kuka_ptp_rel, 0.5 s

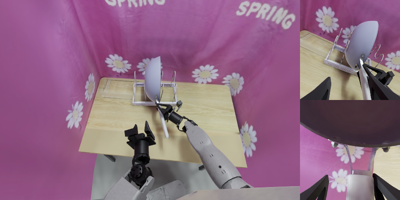R joints 7 -6 0 74 -75 -28 33, 563 -156 179, 84 54 4, 9 -6 -99, 60. L joints -6 31 -50 -116 39 -6 -38, 430 -13 324, 93 -29 -21, -20 -91 37, 51. Torso joints -90. Base. Head -20 58. Camera 177 36 946, 50 -18 -85, -34 -94 0

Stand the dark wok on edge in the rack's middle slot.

R: PTP_REL {A1 1.62, A2 -0.40, A3 -0.29, A4 1.28, A5 -0.06, A6 -0.10, A7 0.11}
R: GRIP(59.6)
L: GRIP(52.1)
